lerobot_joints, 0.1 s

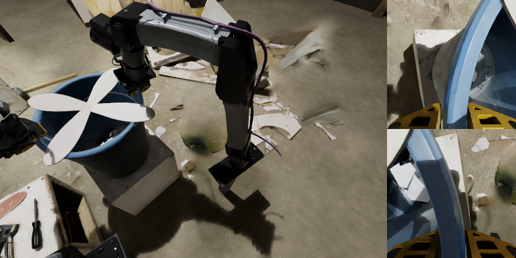R joints 31 102 103 -74 2 30, 338 -89 273, 26 10 -96, 2 -99 -10, 16. L joints -5 81 78 -60 14 -18, 324 208 282, 41 -29 -87, 7 -93 35, 16. Camera -124 1 697, 45 -31 -84, -57 -82 -1
{"right_j1.pos": 30.8, "right_j2.pos": 102.5, "right_j3.pos": 102.8, "right_j4.pos": -74.1, "right_j5.pos": 2.4, "right_j6.pos": 29.8, "right_grip.pos": 17, "left_j1.pos": -5.4, "left_j2.pos": 80.9, "left_j3.pos": 77.9, "left_j4.pos": -60.5, "left_j5.pos": 14.4, "left_j6.pos": -17.6, "left_grip.pos": 18}

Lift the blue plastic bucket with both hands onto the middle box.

{"right_j1.pos": 30.6, "right_j2.pos": 101.4, "right_j3.pos": 99.7, "right_j4.pos": -72.5, "right_j5.pos": 2.2, "right_j6.pos": 31.3, "right_grip.pos": 0, "left_j1.pos": -5.8, "left_j2.pos": 82.5, "left_j3.pos": 75.5, "left_j4.pos": -57.9, "left_j5.pos": 14.2, "left_j6.pos": -16.2, "left_grip.pos": 0}
